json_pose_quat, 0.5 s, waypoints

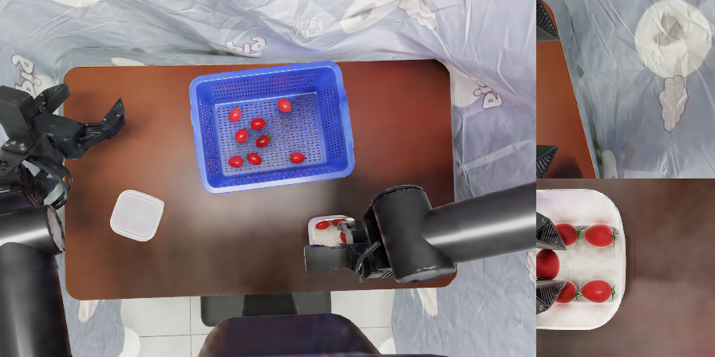R 40 -184 48, 0 0 -100, 100 5 0, 33. L 369 342 162, 77 -21 -60, -28 -96 -2, 103. Camera 169 23 788, 2 -3 -100, -2 -100 3
{"right": {"position": [0.040, -0.184, 0.048], "rotation": [0.000, 0.690, 0.724, 0.000], "gripper": 0.033}, "left": {"position": [0.369, 0.342, 0.162], "rotation": [0.053, 0.885, -0.131, 0.444], "gripper": 0.103}}

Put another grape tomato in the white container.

{"right": {"position": [0.038, -0.184, 0.042], "rotation": [-0.001, 0.688, 0.725, -0.001], "gripper": 0.048}}
